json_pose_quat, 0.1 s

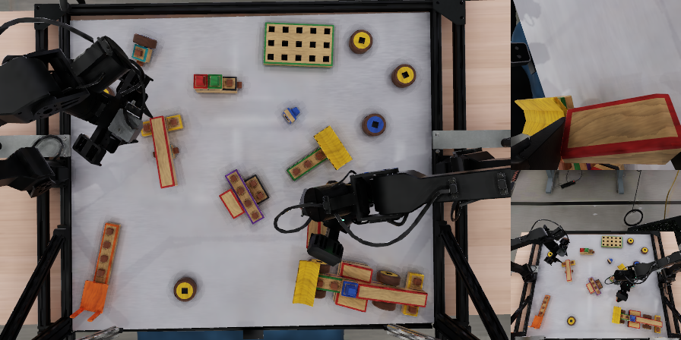R -139 -139 81, -56 33 -76, 69 -33 -65, 63. L 89 213 149, -19 -34 -92, 84 -54 3, 51. Camera 0 -11 858, 0 0 -100, -1 -100 0
{"right": {"position": [-0.139, -0.139, 0.081], "rotation": [0.305, -0.798, -0.494, 0.161], "gripper": 0.063}, "left": {"position": [0.089, 0.213, 0.149], "rotation": [0.108, 0.860, 0.469, -0.170], "gripper": 0.051}}

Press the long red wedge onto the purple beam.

{"right": {"position": [-0.111, -0.087, 0.085], "rotation": [0.394, -0.691, -0.606, 0.028], "gripper": 0.022}, "left": {"position": [0.074, 0.217, 0.127], "rotation": [0.035, 0.913, 0.315, -0.256]}}
